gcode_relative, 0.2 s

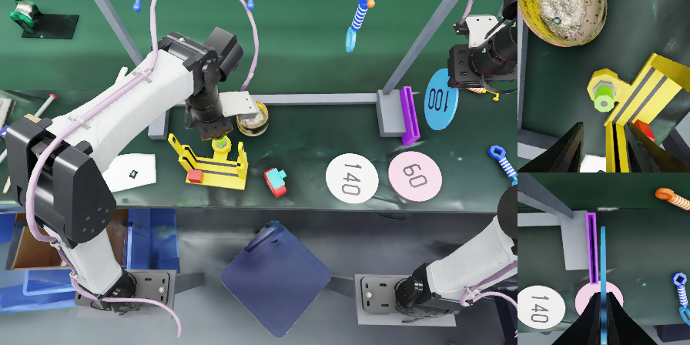R 410 -373 206, 22 -6 -97, 0 -100 6, 4. L 348 115 108, 2 -1 -100, -93 -37 -1, 34. Camera 55 3 715, 30 2 -95, 2 -100 -2

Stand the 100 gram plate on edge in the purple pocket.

T1 G91 G1 X0.9 Y-1.3 Z-9.9 A0.1 B-0.1 C-0.2 S0.0
T2 G91 G1 X0.0 Y0.0 Z0.0 A0.0 B0.0 C0.0 S35.1
